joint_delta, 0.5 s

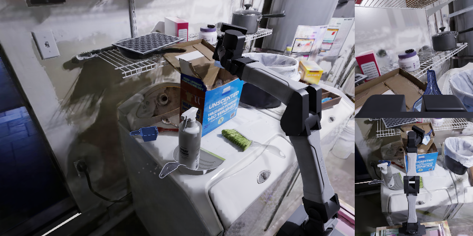R joints -6 124 128 2 34 8, 615 -158 347, 75 -65 8, -63 -75 -19, 1. Camera 17 535 610, 65 -50 -57, -61 -79 1

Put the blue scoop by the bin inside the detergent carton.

R518557553391540563499
